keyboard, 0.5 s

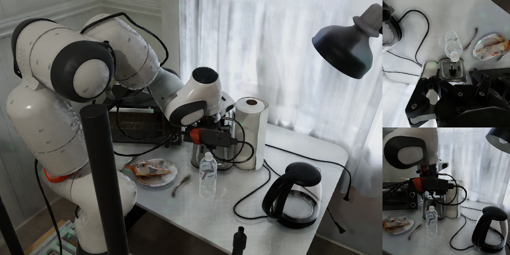R 66 685 966, 8 92 38, -98 0 21, 87. Camera 923, 0 54 84, 100 0 0

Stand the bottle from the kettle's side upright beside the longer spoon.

> r1
